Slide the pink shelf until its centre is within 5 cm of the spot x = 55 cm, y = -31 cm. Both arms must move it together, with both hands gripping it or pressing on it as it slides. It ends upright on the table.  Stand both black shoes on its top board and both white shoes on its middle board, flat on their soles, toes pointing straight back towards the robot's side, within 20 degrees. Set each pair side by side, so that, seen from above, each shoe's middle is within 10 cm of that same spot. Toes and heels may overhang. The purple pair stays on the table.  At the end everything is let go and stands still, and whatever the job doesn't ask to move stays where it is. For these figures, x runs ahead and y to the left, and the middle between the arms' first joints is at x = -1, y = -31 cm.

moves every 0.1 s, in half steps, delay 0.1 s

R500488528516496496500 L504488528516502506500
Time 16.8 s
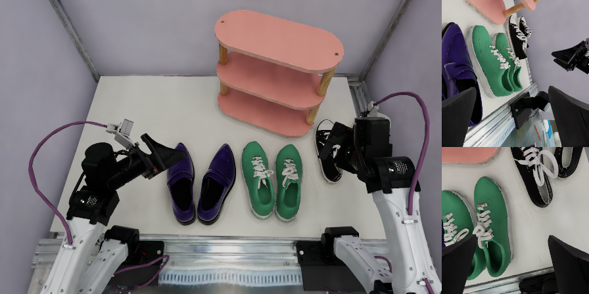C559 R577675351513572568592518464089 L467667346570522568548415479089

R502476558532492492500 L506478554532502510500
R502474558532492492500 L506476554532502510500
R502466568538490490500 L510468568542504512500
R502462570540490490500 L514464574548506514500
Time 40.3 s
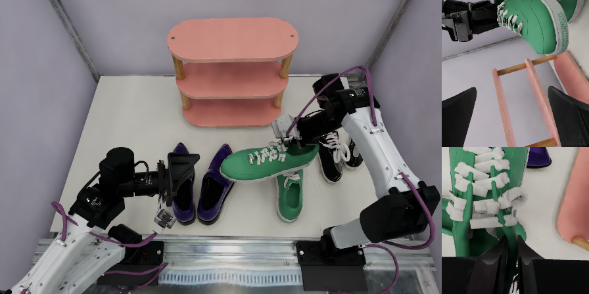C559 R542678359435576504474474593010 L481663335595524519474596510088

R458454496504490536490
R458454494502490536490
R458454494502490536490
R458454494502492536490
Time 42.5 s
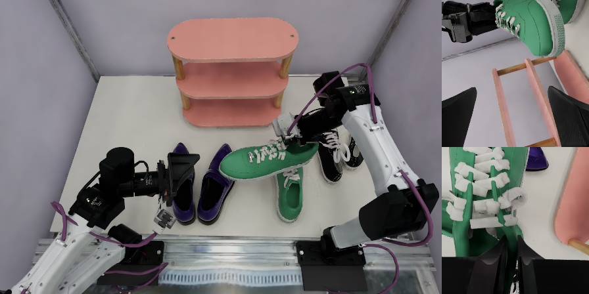C559 R542676360434575503474473593010 L481663335595524519474596510088

R464464492502494530490
R468466492502494526490
R470470492500494524490
R474476492500494520490
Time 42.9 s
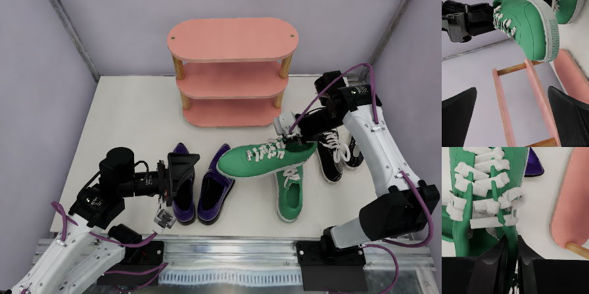C559 R540675360430572504475471592010 L481663335595524519474596510088

R474476492500494520490
R476478492500494520490
R476478492500494520490
R476478492500494518490
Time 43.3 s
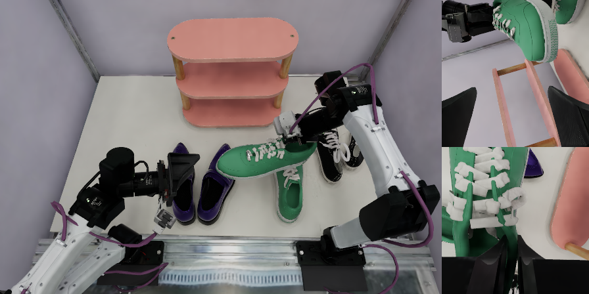C559 R540675360430571504475471592010 L481663335595524519474596510088

R476478492500494518490
R476478492500494518490
R476478492500494518490
R476478492500494518490
R476478492500494518490
R476480492500494518490
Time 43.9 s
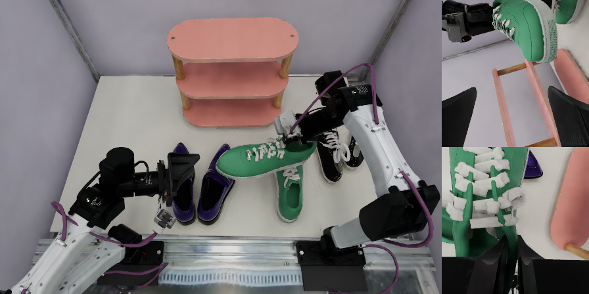C559 R540674359429570503475470592010 L481663335595524519474596510088

R480482494500496514490
R484486494500498512490
R488488496500498508490
R490488496500498508490
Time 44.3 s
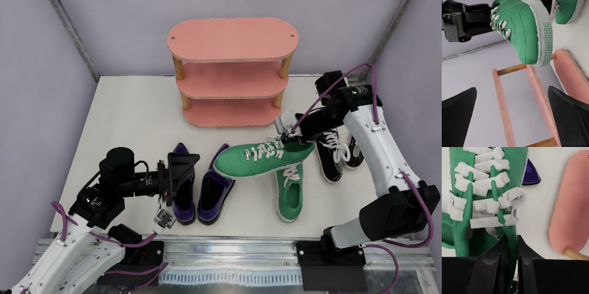C559 R538673359426568503475469592010 L481663335595524519474596510088

R490490496500498506490
R490492496498498506490
R490492498498498506490 L512492506508506490500
R492492498498498506490 L522482514516512480500
R492492496498498506490 L532498532518516476500
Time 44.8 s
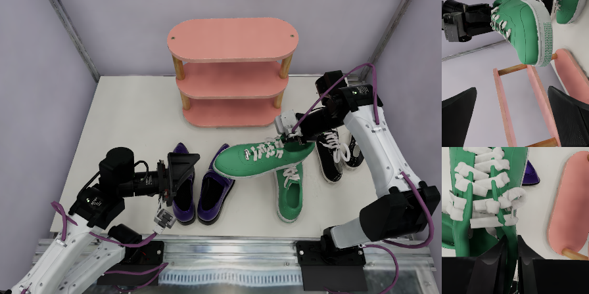C559 R538673359426567503475469592010 L482661335596520518477596515088

R492494496498498506490 L538524546512516476500
R492496496498498506490 L542544558504510480500
R492496496498498506490 L546546556502504482500
R490494496496498506490 L534522536504502486500
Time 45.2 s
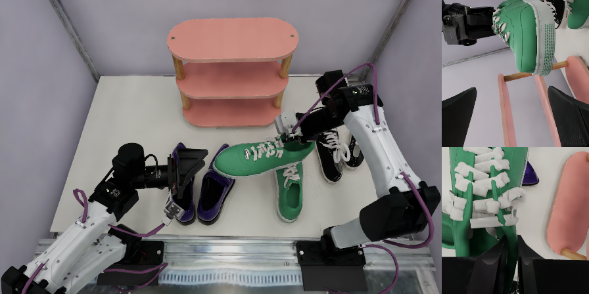C559 R538673359426567503475468591010 L489669343598514513484598515088

R492496496496500506490 L548510522504500488500
R492496494496500506490 L560508516504496492500
R492496494496500506490 L550510514502496494500
R492496494496500506490 L552522516496494498500
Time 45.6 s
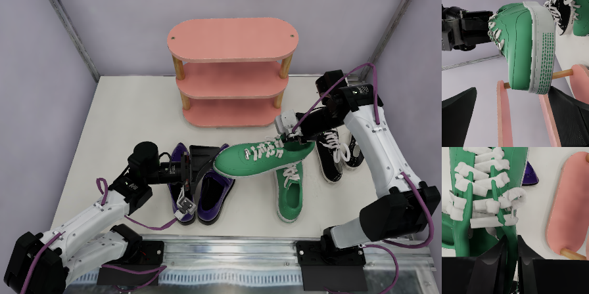C559 R538672359426567503475468591010 L499672344599511507488598516088

R492496494496500506490 L554520514496494498500
R492496496496500506490 L554512504498498498500
R492496496496500506490 L548510502498500500500
R494498496 L524492512500494496460
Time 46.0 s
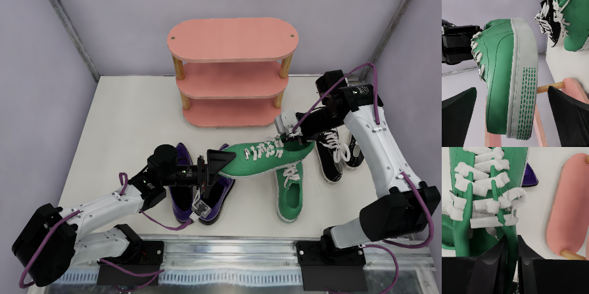C559 R538672359425566503475468591010 L507678344599515505485598512088

R496498496 L510480514504492494460
R496500496 L504486512502494496460
R496500496 L500496510498494498460
R496500496 L500494510500494498460
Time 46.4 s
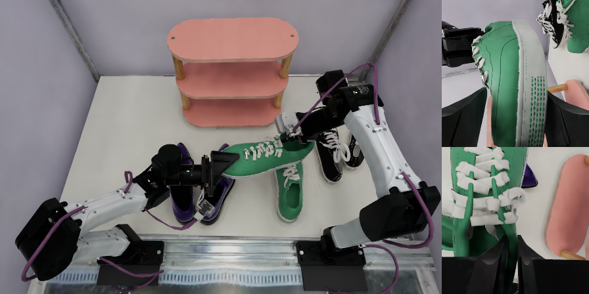C559 R538672359425566503475468591010 L508676344599513506486598514062

R498502496498500500490 L500492510500494496460
R502506496498500498490 L502478510506494492490
R506510498496500494490 L502464510510494488490
R516512496500500490526 L502446510516496484490
R522512494502498488526 L502430508522496480490
R538494488514496486523 L502424510522494478490
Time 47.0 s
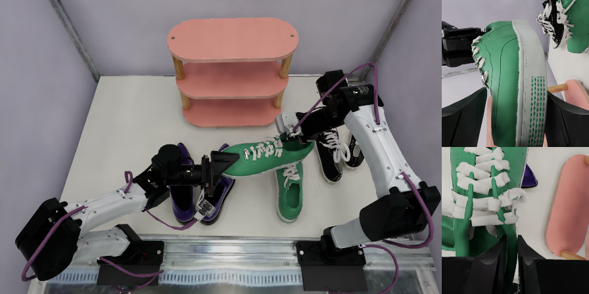C559 R537671359424565503475467591033 L508677344599513506486598513062

R556480486522496484500 L500416510526494476490
R570464486526504484500 L498412516526488474490
R576456488528512484500 L494406522526482472490
R560478488516512486500 L494406522526482472490
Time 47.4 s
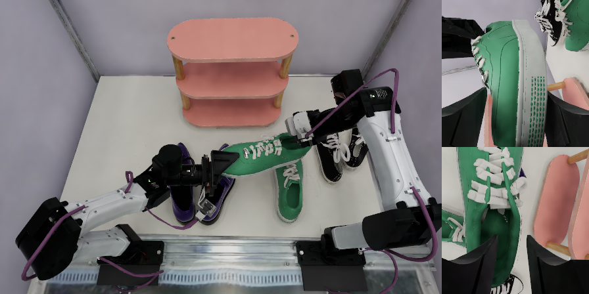C559 R544662358424563515477452585035 L508677346599514509485598512062

R560496488504524486540 L484400526526470466490
R562510488492534488540 L476394530524458462490
R568524486482548490540 L466392528522446458490
R570534482476556490516 L456392526520440454490
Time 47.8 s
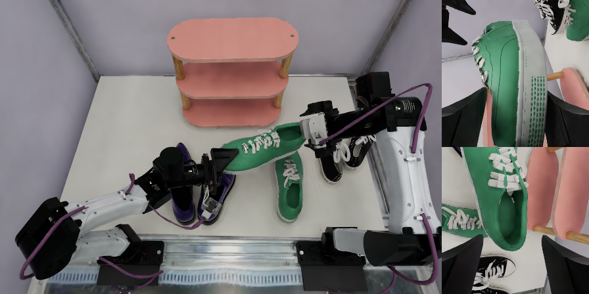C559 R552655355426560531491445583082 L507676348596512525485598509062

R568548482470560492510 L450398528518436454490
R574556490466564492500 L444400532516432452490
R580564504464568490500 L442408536514430454490
R584568512464570490500 L438416536512428456490
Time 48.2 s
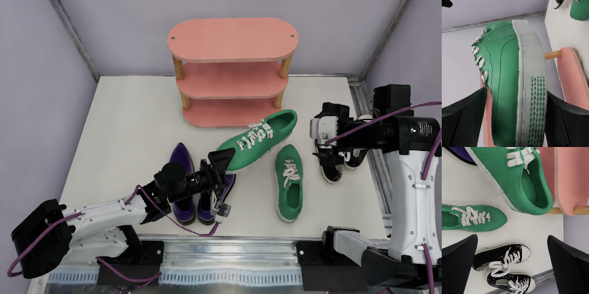C559 R556655351431559543511451586087 L505676349589510545486599506062

R586570520466570490500 L436426536510428458490
R590570526468572490500 L436442536506428462490
R592572532468572490500 L438456532504430464490
R594574538468572492500 L442462528504430468490
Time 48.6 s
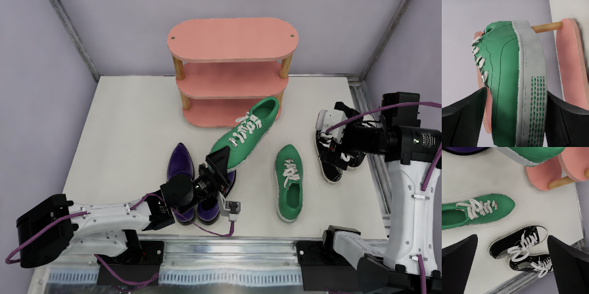C559 R563658352442562553535460585087 L501678352573509567486599501062

R596580544468574492500 L452456520506440468490
R598582550468574492500 L464448516508448468490
R598586554468574490500 L474434514510462464490
R600586558470574490500 L482422512512472462490
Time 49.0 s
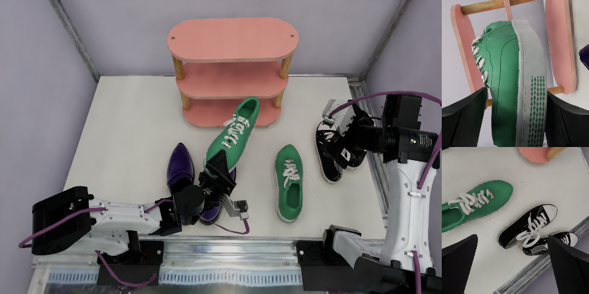C559 R571664356455566561558470576087 L498684352557514581481598497062

R600592562470576490500 L486416510512482460490
R600594562470576492500 L490416508512486460490
R600592564470576490500 L492422508512490462490
R600588562472576490500 L494424506512490464490
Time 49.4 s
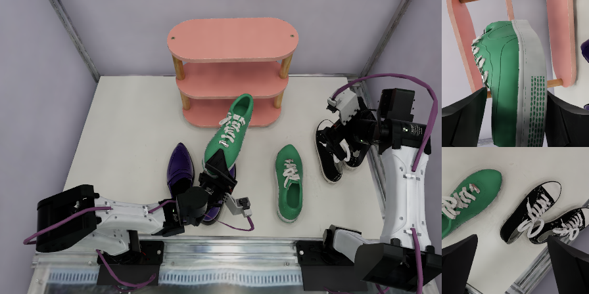C559 R578673365469572562577481561087 L497683353554512584483599497062

R598588558472576490500 L494426506512492466490
R596590554472578490500 L494428506510492466490
R594590546470578490500 L496428506510492468490
R592588542470576490500 L496428506510492468490
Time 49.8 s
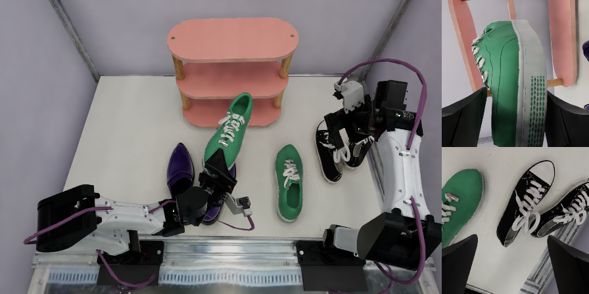C559 R586681374483578560591490539087 L497682353554511584484599497062

R590582536472576488500 L496430506512492468490
R590572534474576486500 L494432506510494468490
R590556530476576484500 L494434504510494468490
R588546528478574484500 L494432504510494468490
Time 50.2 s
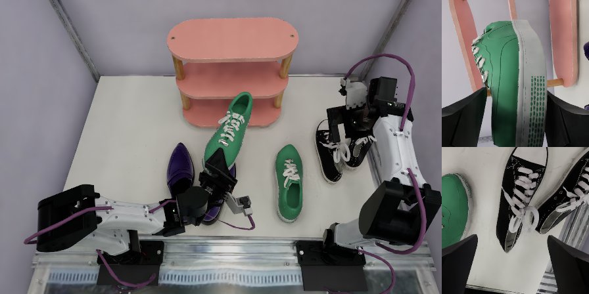C559 R592692379495586551599498514087 L497682353553510584485599497062

R586544518478574484500 L494432504510494468490
R584546508476574484500 L494432504510494470490
R580544498476574484500 L494432504510494470490
R574542490474570484500 L494432504510494470490
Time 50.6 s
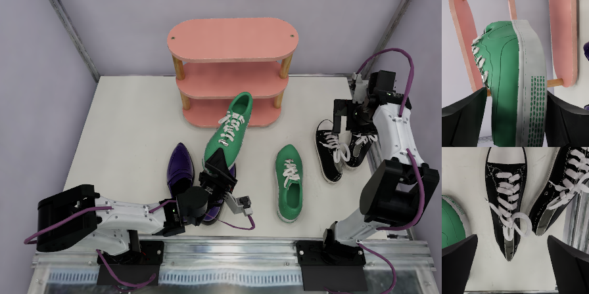C559 R598696384505589545599501486087 L497682353553510584485599497062

R566536482476558484500 L494432504510494470490
R562532478476550482500 L494432504510494470490
R560530476476546482500 L494434504510494470490
R560530478476544482500 L494440502510496472490
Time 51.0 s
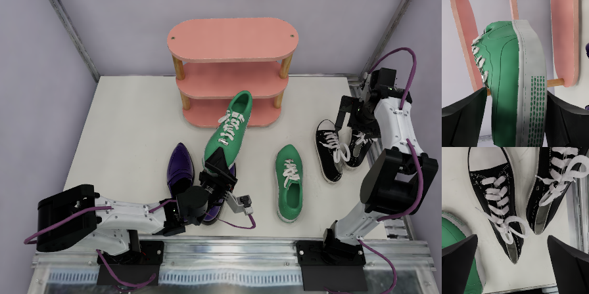C559 R601698385511592538594503467087 L497680354552508585488599498062

R556530478478536482500 L494452502508496476490
R556532478478532480500 L496464500506498482490
R554530478478530480500 L498470500506500484490
R554526482480526478500 L500472500506500486490
